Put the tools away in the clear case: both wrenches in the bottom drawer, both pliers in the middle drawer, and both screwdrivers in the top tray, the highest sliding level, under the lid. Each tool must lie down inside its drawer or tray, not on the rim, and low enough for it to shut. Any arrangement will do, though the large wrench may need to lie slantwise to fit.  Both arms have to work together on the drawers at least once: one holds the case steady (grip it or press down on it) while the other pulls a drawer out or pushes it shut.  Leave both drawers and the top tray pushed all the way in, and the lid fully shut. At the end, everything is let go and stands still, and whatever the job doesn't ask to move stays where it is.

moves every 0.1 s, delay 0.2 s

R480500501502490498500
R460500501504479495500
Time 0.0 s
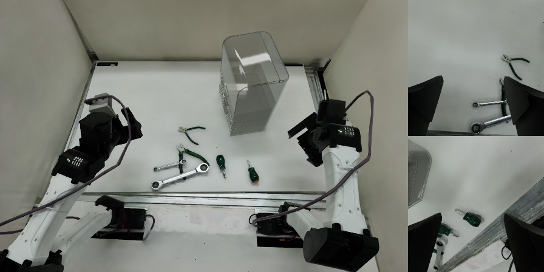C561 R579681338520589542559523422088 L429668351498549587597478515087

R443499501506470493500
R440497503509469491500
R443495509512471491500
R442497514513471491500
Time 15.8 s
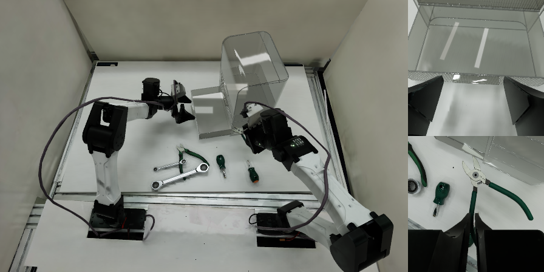C561 R533687348460570559583500556006 L482711399594529520522495403087

L487495477496502507500
L484493472495500510495
L482496469494498513495
L482505459491496520490
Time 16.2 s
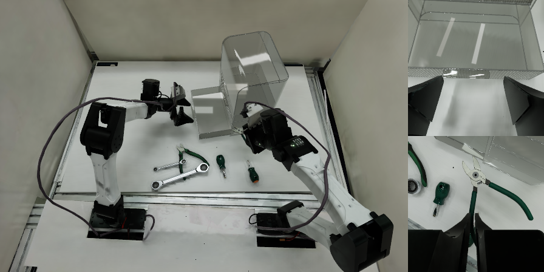C561 R533687348460570559583500556006 L481711395593533516519494402086

L482512451489494526493
L483514439487495532488
L484514429485496535492
L483513423484496537487
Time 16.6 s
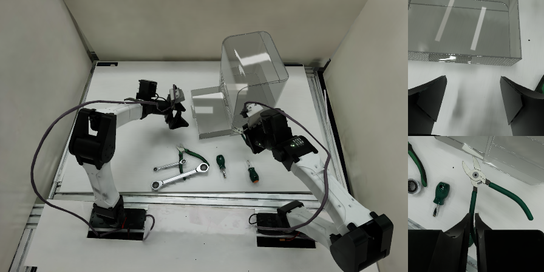C561 R533687348460570559583500556006 L476708385586547517523493403076

L479513421483495538491
L476513420482494538486
L475513420481492538492
L475512419480491537487
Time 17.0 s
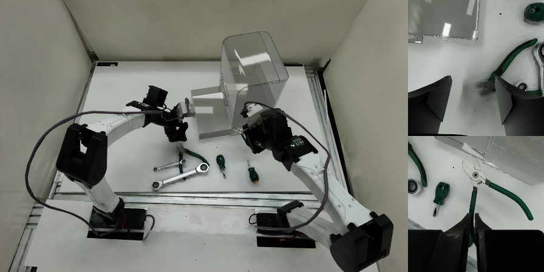C561 R533687348460570559583500556006 L475707365569572512525492404061

L475510418480490537492
L478510426482492535486
L481509434483494534492
L482516451488495526494
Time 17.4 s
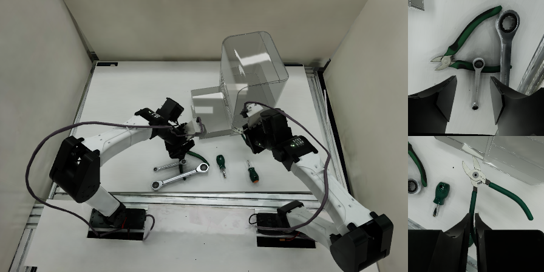C561 R533687348460570559583500556006 L474708342544590501530487405046

L484522466493495518500
L486521482496495511500
L486518490497495509500
L491510497499496506500
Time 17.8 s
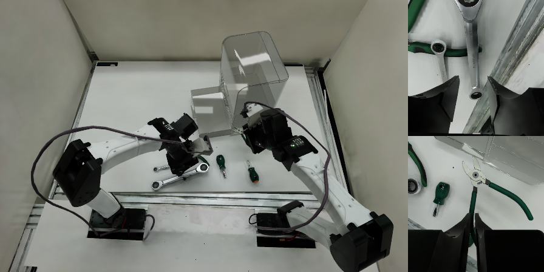C561 R533687348460570559583500556006 L472711327525597492532484407040

L494506500500497505500
L494506500500498505500
L493506499500498505500
L493506498499499504500
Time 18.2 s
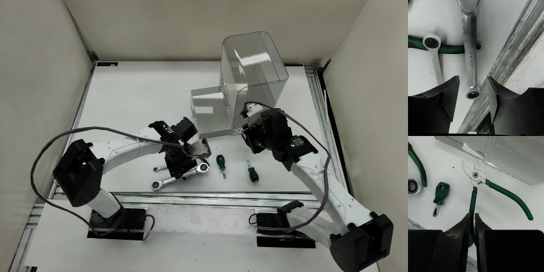C561 R533687348460570559583500556006 L470713326523597492535484408040

L495506497499499504500
L496505497498500503500
L497503498
L498501498
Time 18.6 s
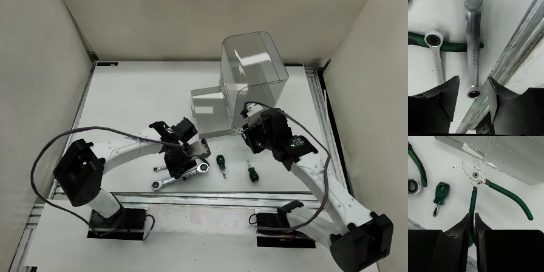C561 R533687348460570559583500556006 L469714326520598493537486408040

L499499498
L499499498
hold
hold
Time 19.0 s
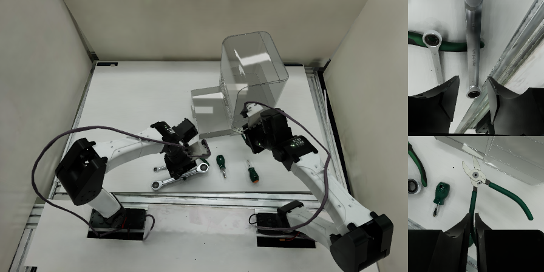C561 R533687348460570559583500556006 L469714326519598492537486408040

hold
hold
hold
L505509501501500498500
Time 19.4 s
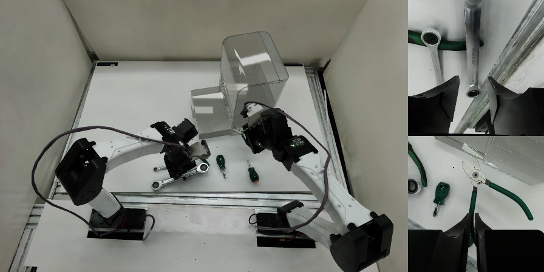C561 R533687348460570559583500556006 L468714326518598492537485408040

L510519501502501497500
L508527500502500498500
L506529500501500499500
L505523503
L506516505
L507511506502499497500
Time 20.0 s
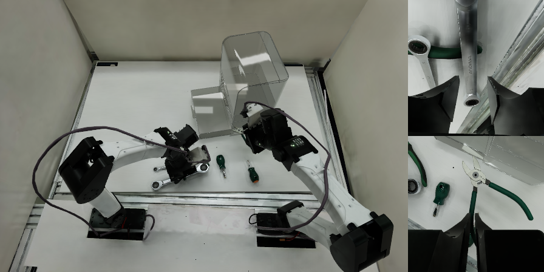C561 R533687348460570559583500556006 L468721324517598490536485408040

L506510505502499498500
L505508504
L504506503
L504503503
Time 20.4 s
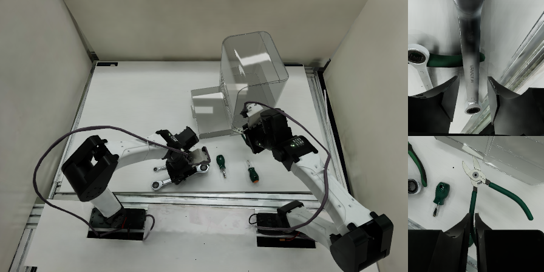C561 R533687348460570559583500556006 L469725324518598491536485408040

L504503503
L503502502
L501502501
hold
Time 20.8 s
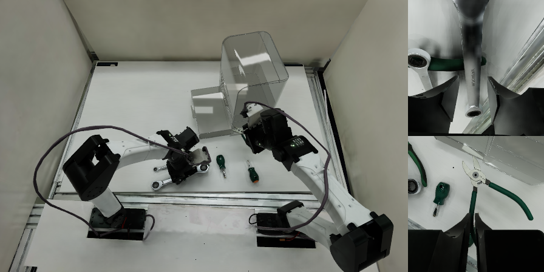C561 R533687348460570559583500556006 L469725325518598492536485408040

hold
hold
hold
L500500500500500500466
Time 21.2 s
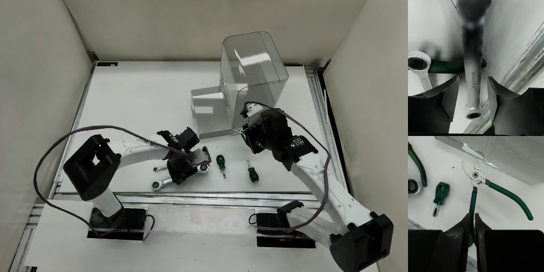C561 R533687348460570559583500556006 L470726325519598492537485408040

L500500500500500500466
L500500500500500500476
L499500501500500500488
L500500501500500500488
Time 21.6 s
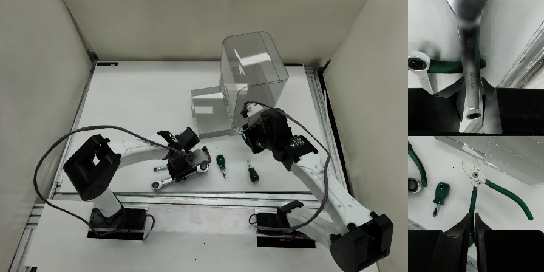C561 R533687348460570559583500556006 L470726325519598492537485408018

L499500501500500500488
L498488499499500501490
L495476497498500502490
L500458504499496501490
L507441513501491499490
L517443531505478495490
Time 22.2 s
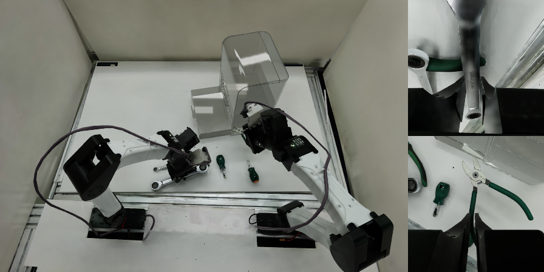C561 R533687348460570559583500556006 L468725324517598490537484408018

L520453543506466494490
L517468550505458495490
L516477553504456497490
L520482557504455497490
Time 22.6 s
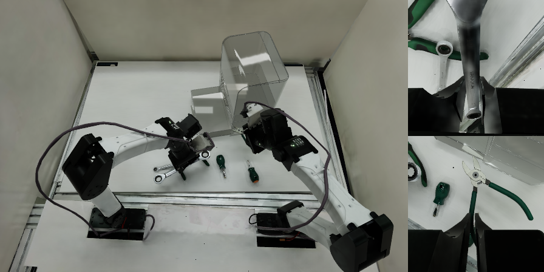C561 R533687348460570559583500556006 L473713332520598497553486416018

L521483559505455497490
L522480561507455496490
L522479563508455495490
L522478563508455493490
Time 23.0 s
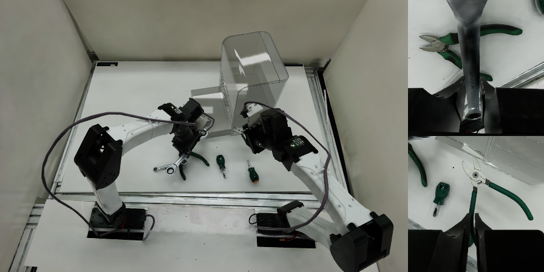C561 R533687348460570559583500556006 L478711347519598507582489444018

L521478563508456491490
L519478563508456489490
L518477563509456487490
L518476564510456486490
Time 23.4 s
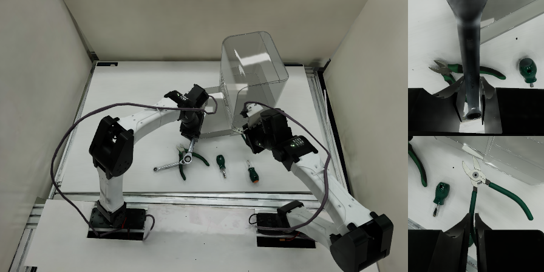C561 R533687348460570559583500556006 L485710361517597518596488475018

L519475566511456486490
L521473569512456485490
L520472570513455485490
L517472568513459487490
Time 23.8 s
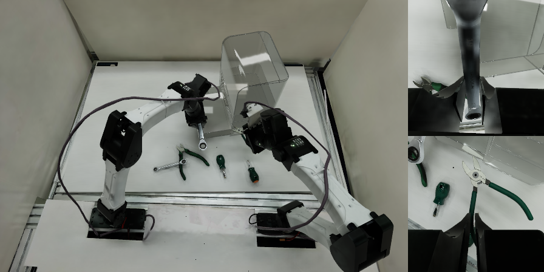C561 R533687348460570559583500556006 L491709378514594530596480518018

L514472565513463489490
L508474548511474493490
L501477531508483495490
L495478515506490498490
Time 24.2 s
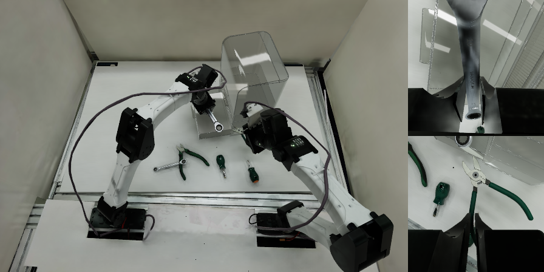C561 R533687348460570559583500556006 L499707395511590542582468547018

L494477512506493498490
L496476514507495498490
L498475515508496497490
L499477514507497497490
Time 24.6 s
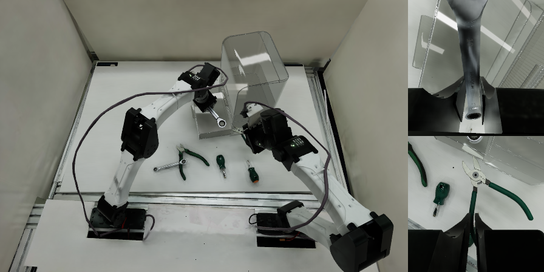C561 R533687348460570559583500556006 L499707397507590542577468555018

L499482510506498498490
L500486507504499498490
L501490503503500499490
L503491502502501498490
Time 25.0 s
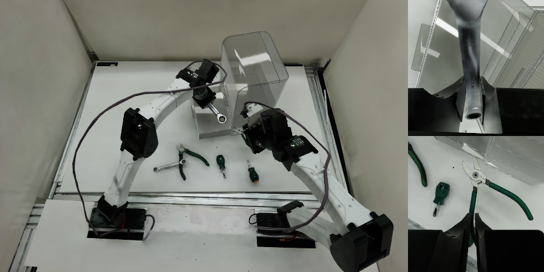C561 R533687348460570559583500556006 L498704400507588546575465556018

L503492501
L503492501
L502493501
L502493500
L502495500
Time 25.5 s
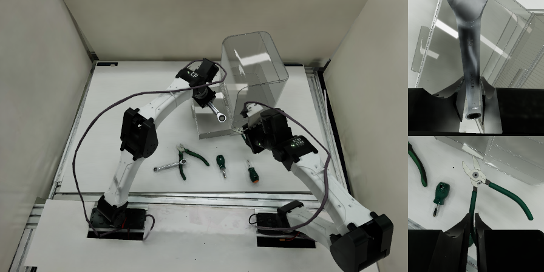C561 R533687348460570559583500556006 L498703401506588547575464556018

L501495499
L501495499
L501495499
L501496499
L501498499
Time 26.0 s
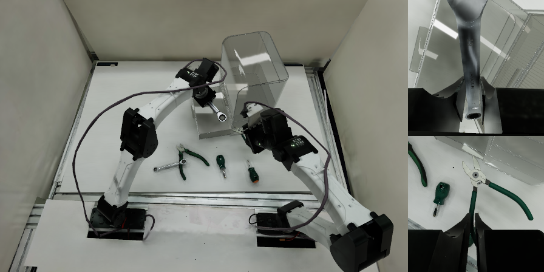C561 R533687348460570559583500556006 L498703401507587548575464555018

hold
hold
hold
hold
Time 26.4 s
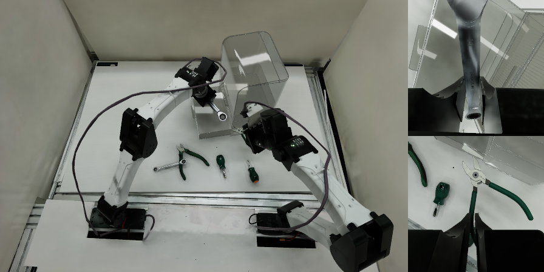C561 R533687348460570559583500556006 L498701401508587548575463555018

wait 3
L499502499
L499502499
L502512503502500499490
L506522507504501498490
L503537502502501500490
L500547496498502502490
L508543494497502502490
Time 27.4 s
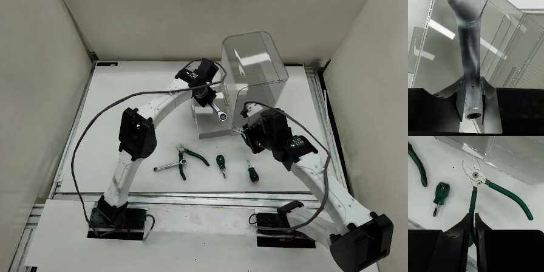C561 R533687348460570559583500556006 L499702402509586550574461554018

L519534493497502501490
L524527495496501497490
L524530495493501495490
L520534494489501493490
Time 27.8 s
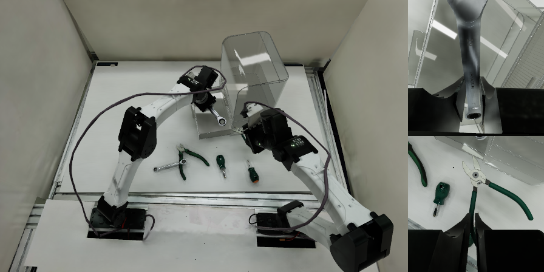C561 R533687348460570559583500556006 L499710401509587549575462553018

L513538494485500492490
L510538494484499491490
L510535494484499490490
L509533495486498491490
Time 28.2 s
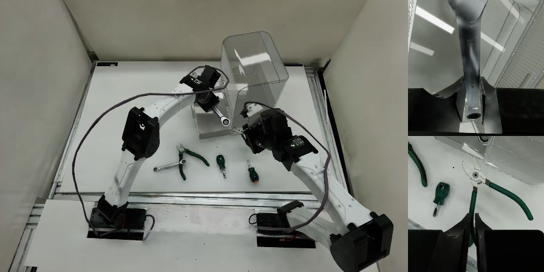C561 R533687348460570559583500556006 L503712401515588545575460553018

L509533494487498492490
L509534494490498494490
L509536494491498496490
L509534494492498497490
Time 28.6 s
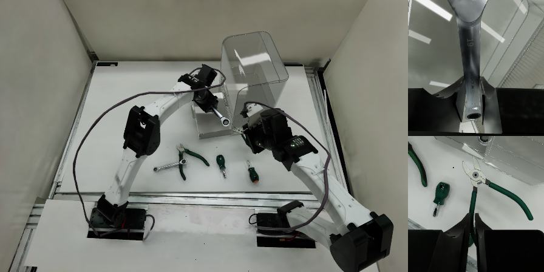C561 R533687348460570559583500556006 L503715401520590538573460556018

L508533494493498497490
L508532495493498498490
L508530495494498498490
L508530495494498498490
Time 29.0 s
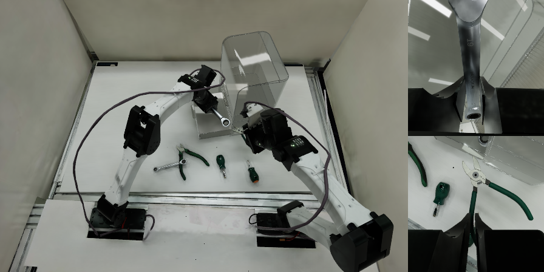C561 R533687348460570559583500556006 L503716401521591536572460557018

L508530495494498498490
L507528495494498498490
L505521496496498499490
L499512495497499501490
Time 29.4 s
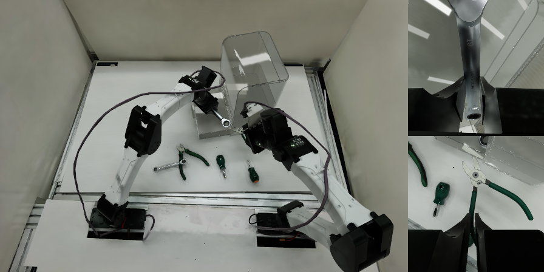C561 R533687348460570559583500556006 L505719401522591535571460559018

L496504495
L496500496
L497499497
L497497498
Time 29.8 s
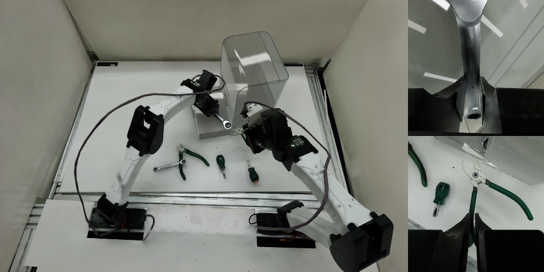C561 R533687348460570559583500556006 L506724401523592533568461561018

L497497498
L498497497
L498497497
L498497497
L498497497
L498497497
L498497498
L498497497
L498497498
L499497499
L499497501
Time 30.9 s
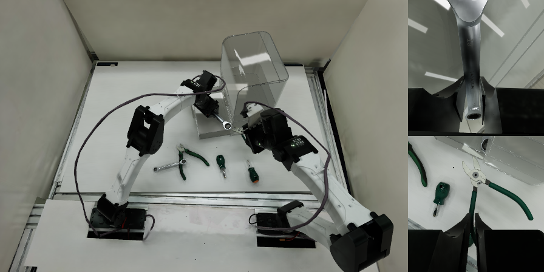C561 R533687348460570559583500556006 L505724400523592532569462562018

L500497502
L500497503
L500497503
L501497503501500499516
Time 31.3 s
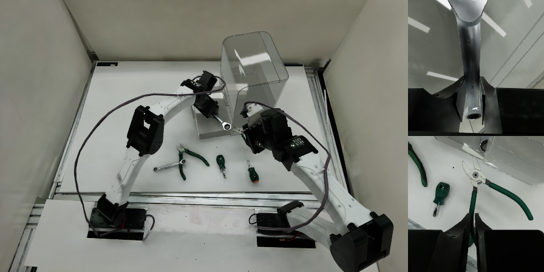C561 R533687348460570559583500556006 L505724399522593531570463561018

L500497503501500499516
L500497503501500499514
L500500502
L500504501
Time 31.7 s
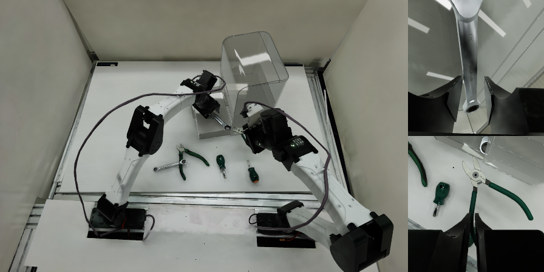C561 R533687348460570559583500556006 L505723400523592532570462561032

L501506501
L501506501
L497491496499500501500
L493476492498500501500
L488456490499503502500
L485436489502507502500
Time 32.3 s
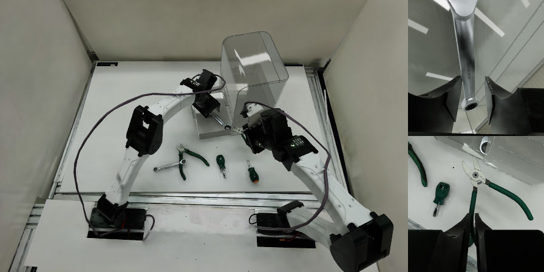C561 R533687348460570559583500557006 L505722400523592532570462561033

L483437485507520503500
L478449478509531505500
L472472467508537508500
L470493461506540510500
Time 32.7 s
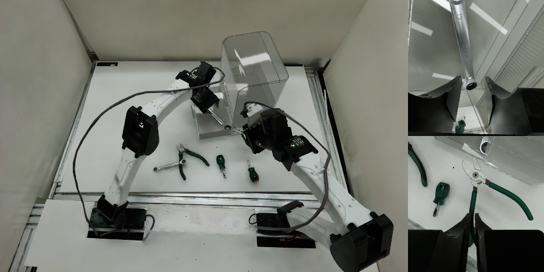C561 R533687348460570559583500557006 L502708397524591533576461552033

L471504459505541510500
L474504461506541508500
L476499463508541506500
L476496464509541505500
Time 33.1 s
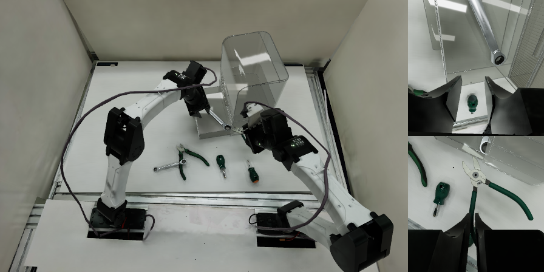C561 R533687348460570559583500557006 L493702385527592529592467520033

L478496466510542504500
L478499466509542504500
L478504466510541504500
L478507465511541503500
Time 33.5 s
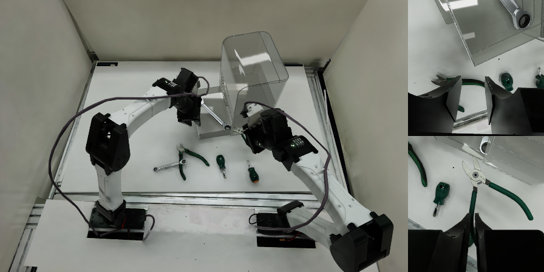C561 R533687348460570559583500557006 L484701373531592525594473481033

L478510464512541502506
L479510464513541501506
L480511465513541501508
L480513465513541500500
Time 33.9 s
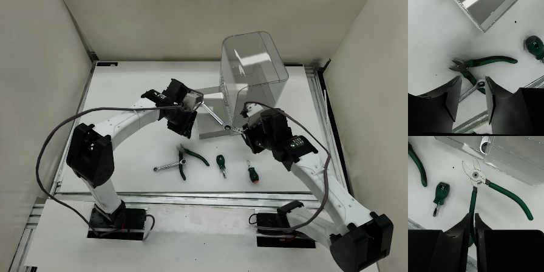C561 R533687348460570559583500557006 L476702361535591521582481445036

L482515466513541500506
L482516465512542501500
L486516469511539500506
L489516472509536500500
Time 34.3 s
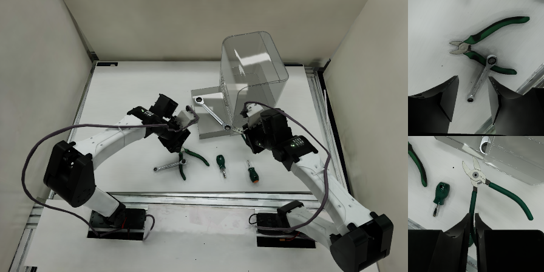C561 R533687348460570559583500557006 L469704351540590519559490420042

L492524476504524499500
L493533477500514498500
L497528484497506497500
L501519491497503497500
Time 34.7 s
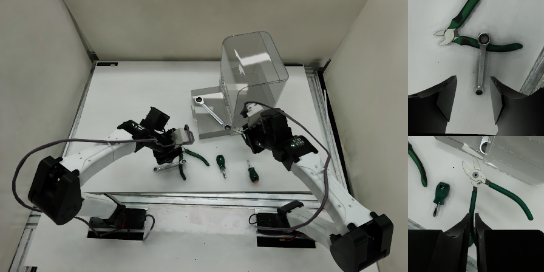C561 R533687348460570559583500557006 L463708342544589515530501405047

L505506499498502496500
L506504500498501496500
L504505497496501497500
L503505496496501497500
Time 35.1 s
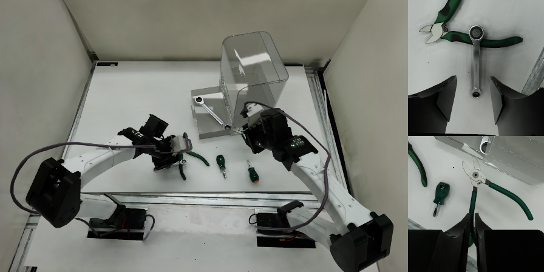C561 R533687348460570559583500557006 L461714339544589514525502403047

L502506495496501498500
L501506495496500499500
L500506495496500500500
L499505497497500501500
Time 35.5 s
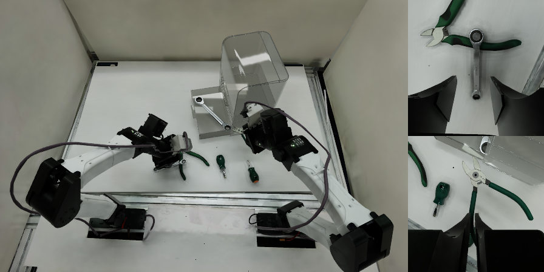C561 R533687348460570559583500557006 L462713339547587513525501403047

L499504498
L499502499
hold
hold
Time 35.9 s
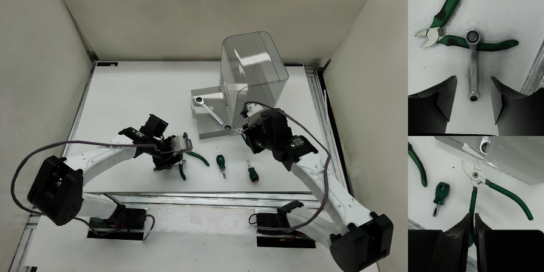C561 R533687348460570559583500557006 L462715338547587510524498403047

hold
L501510504501499500500
L503521508503499499500
L501529505502499500500
L500530503501499500500
L501519504
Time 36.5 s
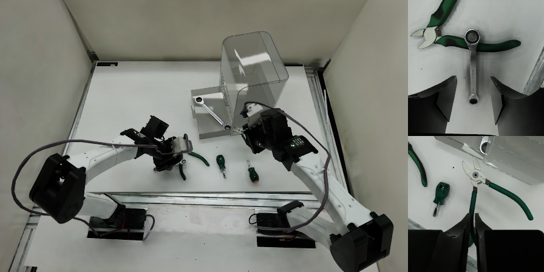C561 R533687348460570559583500557006 L462719338547588509524497403047

L502511507503499499500
L503504507504500499500
L503501507503500499500
L502500505
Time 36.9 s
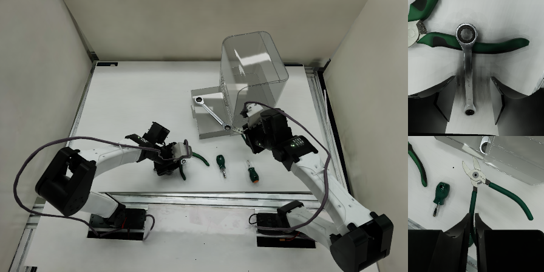C561 R533687348460570559583500557006 L461726337546588508524496403047

L501500504
L501499504
L501499503
L500499503
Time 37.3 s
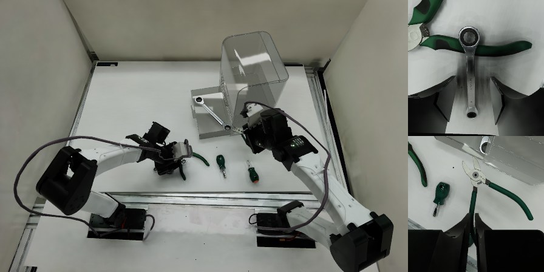C561 R533687348460570559583500557006 L462726337547588509524497403047

L500500503
L500500502
hold
hold
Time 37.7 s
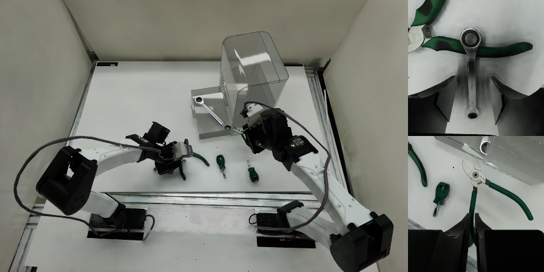C561 R533687348460570559583500557006 L462726338547588510524498403047

hold
L499500501500499500460
L499500501500499500460
L499500501500499500463
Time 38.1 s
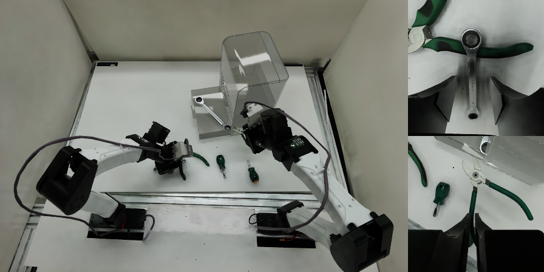C561 R533687348460570559583500557006 L462726338547588510524498403042

L499500500500500501491
L499500499500500501491
L500500499500500500491
L498490496499500501491
